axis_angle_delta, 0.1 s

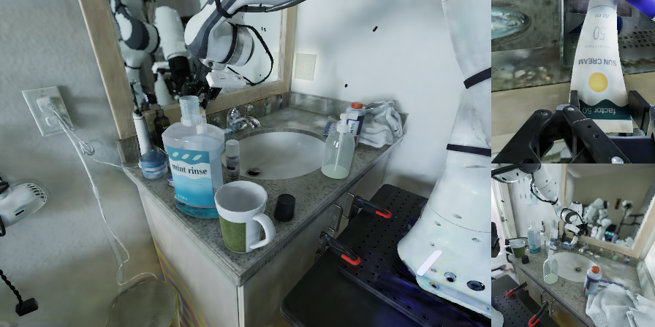R 769 55 128, 45 14 -88, 4 98 17, 53. Camera 49 535 379, 61 -61 -50, -71 -70 -1

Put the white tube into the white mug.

position: -1.7 -0.1 4.1; rotation: -0.09 -0.99 0.09 5.2; gripper: 1.2
